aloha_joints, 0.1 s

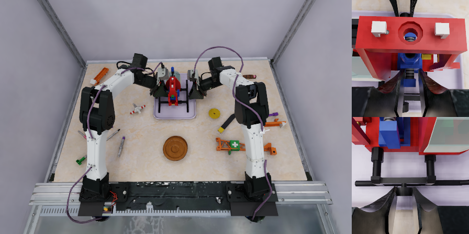R joints 12 139 110 -42 -57 -67, 475 -73 38, -1 86 -52, 100 0 -1, 24. L joints -16 132 108 -40 55 59, 461 48 83, 1 -87 -50, -100 -2 2, 21. Camera -114 -18 855, 49 2 -87, 0 -100 -2
[-0.273, 2.303, 1.882, -0.697, 0.968, 1.030, 0.24, 0.212, 2.420, 1.921, -0.727, -0.988, -1.169, 0.27]

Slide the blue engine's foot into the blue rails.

[-0.267, 2.314, 1.863, -0.663, 0.967, 1.045, 0.24, 0.212, 2.420, 1.921, -0.727, -0.987, -1.172, 0.00]
